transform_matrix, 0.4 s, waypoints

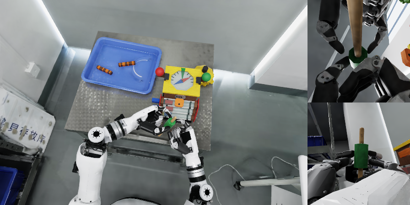R 427 -65 133, 24 77 60, 97 -16 -18, 36, tips -5 107 213, -5 160 205, -15 117 145, -33 120 143, -51 125 142. L 437 -54 152, -3 -86 50, 97 -14 -19, 25, tips 86 102 176, 87 158 181, 74 120 126, 90 120 117, 107 125 111. Camera 220 -48 799, 40 9 -91, 21 -98 0
right matrix: 0.037 0.971 0.237 0.427 -0.622 -0.163 0.766 -0.065 0.782 -0.175 0.598 0.133; gripper: 0.036; thumb: -0.005 0.107 0.213; index: -0.005 0.160 0.205; middle: -0.015 0.117 0.145; ring: -0.033 0.120 0.143; little: -0.051 0.125 0.142
left matrix: -0.234 0.972 -0.028 0.437 -0.482 -0.141 -0.864 -0.054 -0.844 -0.188 0.502 0.152; gripper: 0.025; thumb: 0.086 0.102 0.176; index: 0.087 0.158 0.181; middle: 0.074 0.120 0.126; ring: 0.090 0.120 0.117; little: 0.107 0.125 0.111

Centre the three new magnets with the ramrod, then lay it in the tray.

right matrix: 0.042 0.969 0.245 0.393 -0.615 -0.169 0.770 -0.091 0.787 -0.183 0.589 0.119; gripper: 0.042; index: -0.005 0.159 0.205
left matrix: 0.025 0.999 0.029 0.462 -0.129 0.032 -0.991 -0.009 -0.991 0.021 0.130 0.182; gripper: 0.000
